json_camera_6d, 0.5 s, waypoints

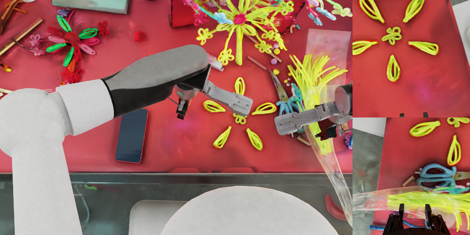R 368 23 1034, 0 25 97, -22 -94 25, 38. L 26 -35 1088, 1 25 97, -33 91 -24, 35. Camera 1138, 0 -26 -97
{"right": {"position": [0.368, 0.023, 1.034], "rotation": [-0.975, 0.215, -0.058, -0.223, -0.944, 0.245], "gripper": 0.038}, "left": {"position": [0.026, -0.035, 1.088], "rotation": [0.945, 0.315, -0.088, -0.328, 0.915, -0.237], "gripper": 0.035}}

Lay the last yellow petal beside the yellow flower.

{"right": {"position": [0.368, 0.023, 1.034], "rotation": [-0.975, 0.214, -0.058, -0.222, -0.944, 0.244], "gripper": 0.038}, "left": {"position": [-0.077, -0.027, 1.050], "rotation": [0.946, 0.314, -0.085, -0.325, 0.915, -0.238], "gripper": 0.036}}
